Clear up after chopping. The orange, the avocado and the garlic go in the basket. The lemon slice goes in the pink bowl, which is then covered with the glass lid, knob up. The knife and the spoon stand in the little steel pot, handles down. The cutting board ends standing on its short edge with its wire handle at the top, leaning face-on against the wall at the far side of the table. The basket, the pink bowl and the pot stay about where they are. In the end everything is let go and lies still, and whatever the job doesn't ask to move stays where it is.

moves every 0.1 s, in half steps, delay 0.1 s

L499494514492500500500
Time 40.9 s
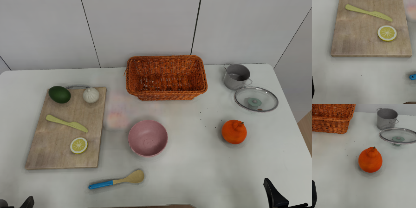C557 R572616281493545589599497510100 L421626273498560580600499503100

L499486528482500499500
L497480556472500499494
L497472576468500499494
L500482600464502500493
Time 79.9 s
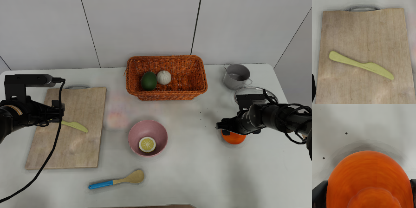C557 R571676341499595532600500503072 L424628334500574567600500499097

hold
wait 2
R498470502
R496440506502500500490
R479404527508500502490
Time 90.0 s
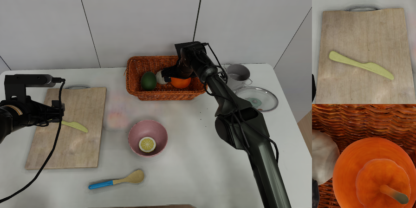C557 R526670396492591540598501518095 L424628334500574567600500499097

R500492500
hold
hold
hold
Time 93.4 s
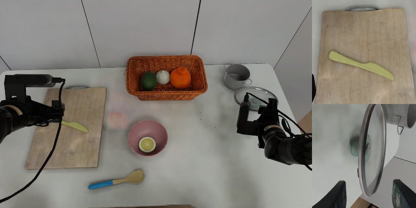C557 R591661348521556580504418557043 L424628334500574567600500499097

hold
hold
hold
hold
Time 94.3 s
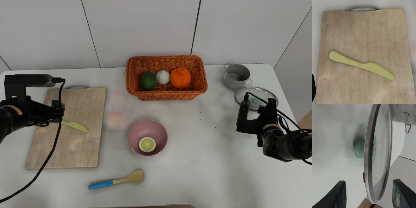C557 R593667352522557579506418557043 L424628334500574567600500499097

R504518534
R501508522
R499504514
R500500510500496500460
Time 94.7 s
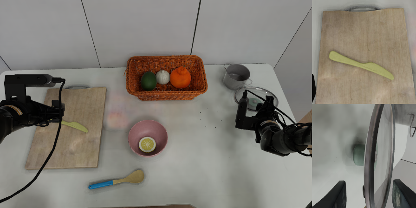C557 R594669356522557579506418557043 L424628334500574567600500499097

R498500508500496500460
R498500508500498498473
R498502506500498498491
R498500506500498498492
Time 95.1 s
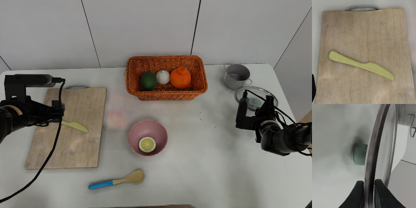C557 R594669356521557579505418557009 L424628334500574567600500499097

R496498504500498500492
R498498504
hold
hold
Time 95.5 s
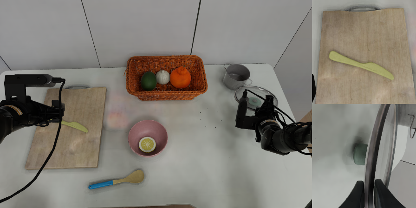C557 R594669356521557579505418557009 L424628334500574567600500499097

hold
hold
R500470500 L532492501496506490500
R502438502500500498492 L566484501491512482500
R498410494500506508492 L614472499483520469493
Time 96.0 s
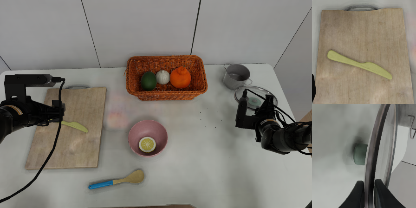C557 R594668356520559578505420560009 L427627334504575566600496499097

R496386492505512516492 L650464497480528461493
R481398483504522538492 L673462492476534455486
R465418474504528554492 L683462488472536453486
R449448466501534570492 L687460488472536453486
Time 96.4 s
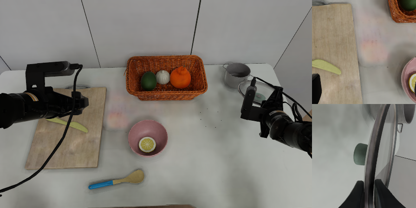C557 R591654353517563575522423560009 L452621334531577555595472486079

R442470459499538578492 L687460486472536453486
R440480457494542580492 L687458486472538453486
R438486453493542578492 L687458484472538451486
R438488447489544578492 L673458484476536455491
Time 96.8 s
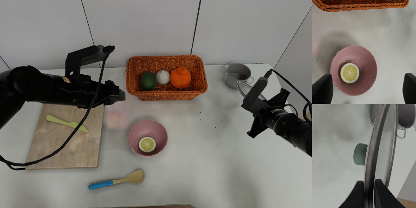C557 R582651346505571570563443553009 L481614333560572536580445476059

R436488443485546575492 L659460481478532459500
R429486439480548579492 L621470483483526469500
R421484432476548583492 L589478486487520477500
R401470433476542591492 L551488488493514488500
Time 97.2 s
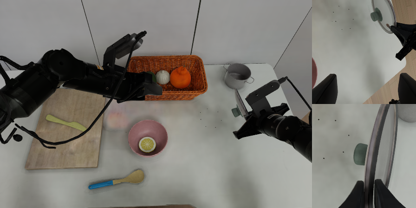C557 R571650336491578562592482536009 L502609332576561520565428474055

R381456435476536597492 L528494491496510494500
R366430448483526601492 L516496491500508498500
R360410458489518602492 L512498493500506498500
R367386468500508600492 L512498493500506498500
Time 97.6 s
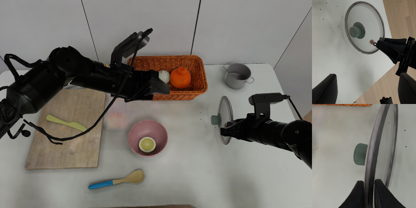C557 R551641327461572557592535518009 L504609332578560518563427474055

R377370472506504596492 L512498493500506498500
R399368477510500587492 L510498492
R417372478513498577492 L506500494
R443396481511496557492
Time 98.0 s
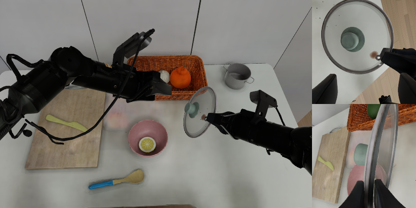C557 R535623325436545562567573516009 L505609331579559517562426472055

R461418484512496543492
R476448489509496524492
R484468489507496514492
R488478489506496508492
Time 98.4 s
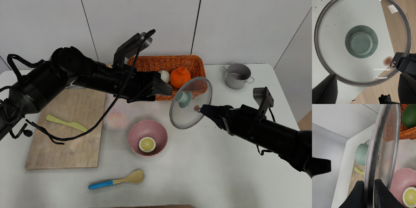C557 R532615325430533563555581518009 L505609331579559516561426472055

R488482489504496506492
R488482489504494506492
R490482492504496506492
R492484492504496506492
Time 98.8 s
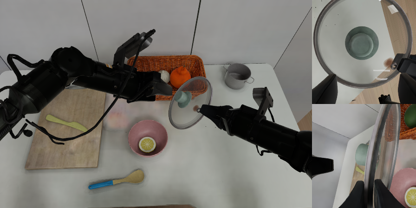C557 R531614324429532563554582519009 L505609331579559516561426472055

R494488496
R496494496
hold
hold
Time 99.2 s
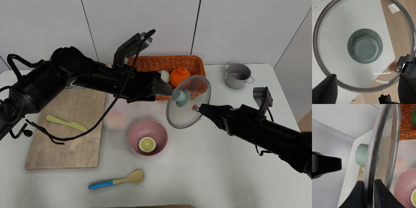C557 R530613323428530562552583521009 L505609331579559516561426472055

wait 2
L520514509
L541528520502498502500
L563544525
L571550531
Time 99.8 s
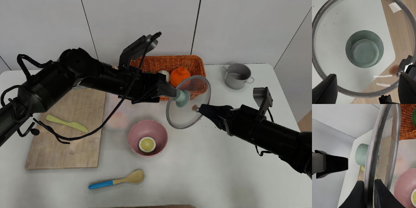C557 R530613323428530562552583521009 L511613332579560515561426472055

L555540526
L537526522
L515510517
L505498512
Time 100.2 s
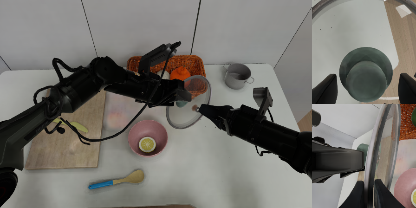C557 R530613323428530562552583521009 L519619334578560515562427472055

L500496510504496500460
L500496510504496500460
L500494508502498500460
L502494506502498500469
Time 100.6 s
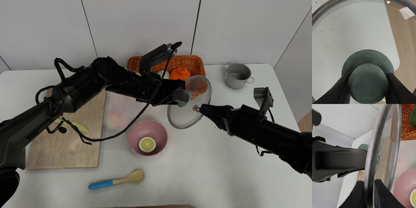C557 R531613323428530563553582521009 L519619335578561516562427472031

L502494506502498500469
L500496504502498500469
L502496504
L502496504
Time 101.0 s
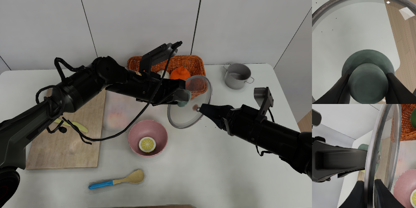C557 R531613323428530563552583521009 L519619335578561516563427472031

L500496504
L500498504
hold
L500498504
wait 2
R498500500500500500532
R498502500500500500532
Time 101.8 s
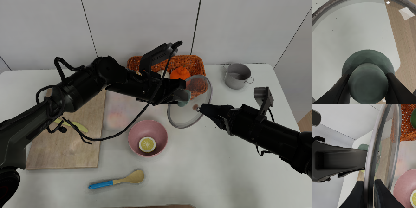C557 R530613323428529563552583521016 L519619335578561517563428472031

R500502500500500500524
R510506508500504498505 L498496494
R512506509500506498500 L498494492
R510506508 L498494494
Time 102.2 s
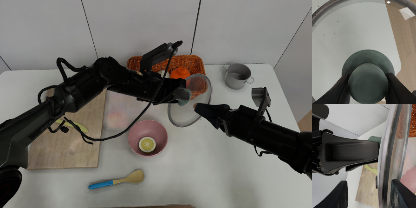C557 R529612322426529561551583523040 L519620336577561518563428472031

R510506506 L498494494
R508506506 L498496494
R506506504 L498496494
R504506502 L498496496
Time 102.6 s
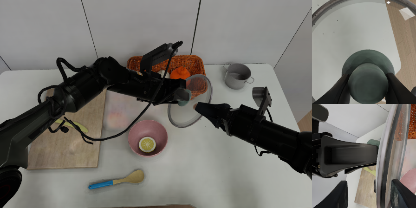C557 R530612323427529562552583522040 L519620336577561517563428472031

R502504500 L498496498
hold
hold
hold
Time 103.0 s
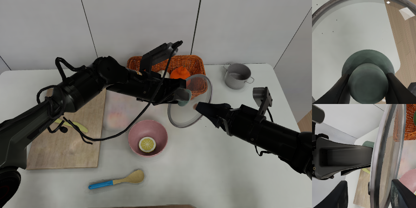C557 R530612323427529562552583522040 L519619335578561517563427472031

hold
R520496491500500496500
R541490484500502492500
R565504487497504476514 L494510498502502506490
R576518491494504460514 L488520497503504512490
R599538522489510433529 L470554493508514534490
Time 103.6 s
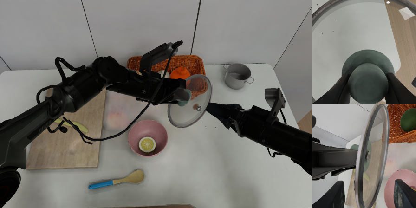C557 R540614323434537565561577518052 L518620335577562517564429471031

R616554545488514415523 L455584486512522553490
R631560568488520405534 L431620483517530577490
R642564582490526401523 L417644484518536591490
R622548582496522412515 L413644486518534593490
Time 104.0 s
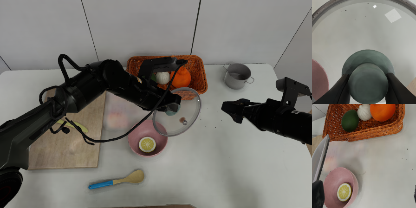C557 R559623330466568565592540507095 L508634332553584513578457454031

R603532577501518422505 L414634490518532589490
R569516559505510444500 L434600495515524569490
R544506544506506462500 L452576496512518551490
R521498529505502480500 L472548497505510530490
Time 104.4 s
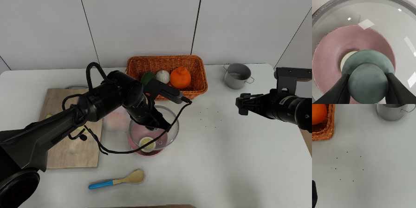C557 R574629339497576565600505499099 L497649331519597516579494439031

R507492518504500490500 L486530497501504516490
R499490514504500496500 L492522498500502508490
R497490512 L494518498500500506490
R495492512 L496518496
